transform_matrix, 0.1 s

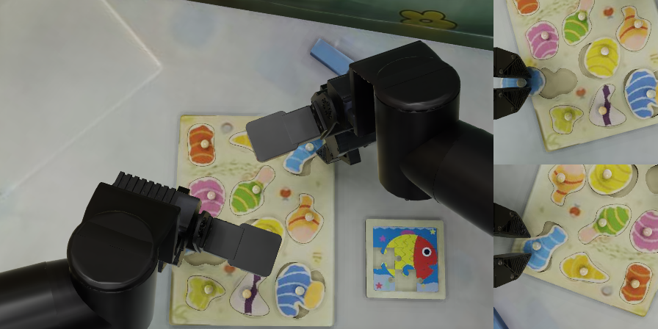R 402 -58 45, 3 9 -100, 88 46 7, 19. L 242 117 66, 0 0 -100, -98 19 0, 11. Camera 157 15 1035, 20 3 -98, 13 -99 0
right matrix: -0.466 0.884 0.026 0.402 0.882 0.462 0.092 -0.058 0.069 0.066 -0.995 0.045; gripper: 0.019
left matrix: -0.188 -0.982 0.004 0.242 -0.982 0.188 0.002 0.117 -0.003 -0.004 -1.000 0.066; gripper: 0.011

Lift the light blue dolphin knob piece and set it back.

right matrix: -0.470 0.882 0.016 0.400 0.880 0.468 0.083 -0.053 0.066 0.054 -0.996 0.041
left matrix: -0.191 -0.982 0.004 0.241 -0.982 0.191 0.002 0.109 -0.003 -0.003 -1.000 0.062; gripper: 0.009
